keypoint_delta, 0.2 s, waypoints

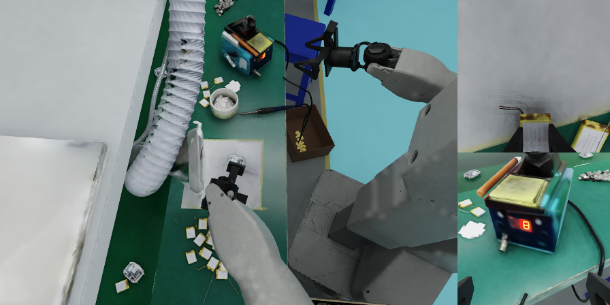R 234 686 649, -82 38 43, 47 2 88, 89. L -3 786 203, 6 98 16, 95 0 -32, 19. Camera 807, 0 91 42, 100 0 0

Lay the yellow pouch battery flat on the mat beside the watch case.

R500500500 L504486524493500502507500498
